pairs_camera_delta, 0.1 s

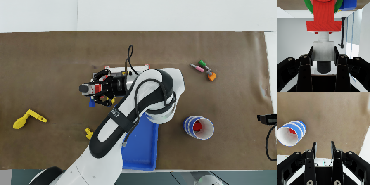R 459 91 542, 0 12 99, 100 -9 1, 36. L -192 -11 569, -96 9 26, 6 99 -12, 41. Camera 858, 0 -12 -99

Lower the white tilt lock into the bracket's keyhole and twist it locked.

R: position x=+0 y=+0 z=+0 grip=+1 | L: position x=+1 y=-1 z=+11 rotation rx=+0.0 ry=-0.1 rz=-0.2 grip=-40
